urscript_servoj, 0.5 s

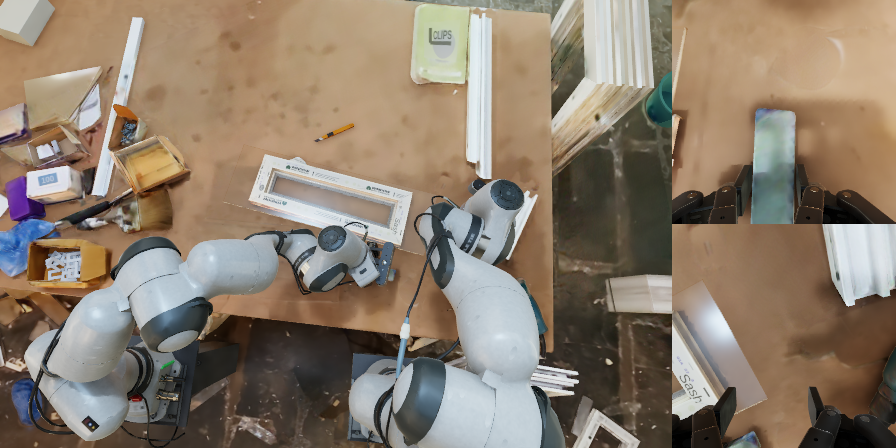R joints -11 -3 -8 -144 0 139 19, 432 -495 169, -1 1 -100, -61 -79 0, 66. L joints -41 47 -21 -102 -8 164 54, 332 -296 20, -8 -40 -91, -98 18 0, 42. Camera 172 -177 1253, 24 1 -97, 8 -100 1
servoj([-0.1921, -0.0597, -0.1323, -2.5069, -0.0075, 2.4269, 0.3281]) # right
rq_move(68) # right
servoj([-0.7242, 0.8254, -0.3595, -1.7839, -0.1471, 2.8642, 0.9498]) # left
rq_move(134) # left

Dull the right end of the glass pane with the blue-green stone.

rq_move(67) # right
servoj([-0.7172, 0.7421, -0.3623, -1.8166, -0.1542, 2.8162, 0.9163]) # left
rq_move(71) # left
